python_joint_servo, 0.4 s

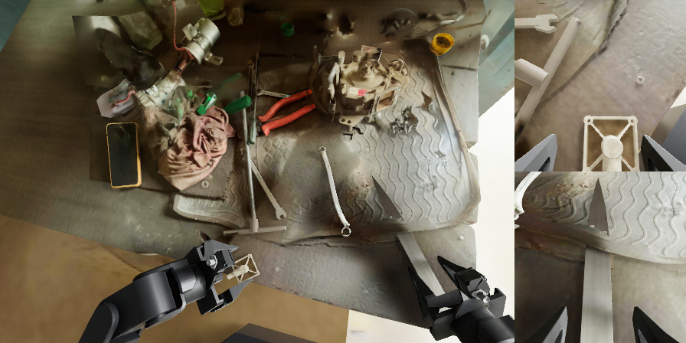R joints -13 19 7 -84 -22 27 41, 500 -193 20, 69 42 -58, 53 -85 1, 50. L joints 14 -22 -17 90 30 -35 -58, 436 132 21, 41 -52 -75, -79 -62 0, 63. Camera 455 -18 574, 29 26 -92, 21 -96 -20
right.servo_j([-0.222, 0.332, 0.130, -1.466, -0.387, 0.464, 0.710])
right.gripper.move(0.050)
left.servo_j([0.250, -0.381, -0.293, 1.579, 0.531, -0.617, -1.015])
left.gripper.move(0.063)

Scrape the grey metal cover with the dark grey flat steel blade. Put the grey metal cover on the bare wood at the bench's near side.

right.servo_j([-0.219, 0.327, 0.133, -1.469, -0.379, 0.461, 0.708])
left.servo_j([0.246, -0.370, -0.294, 1.578, 0.522, -0.620, -1.002])
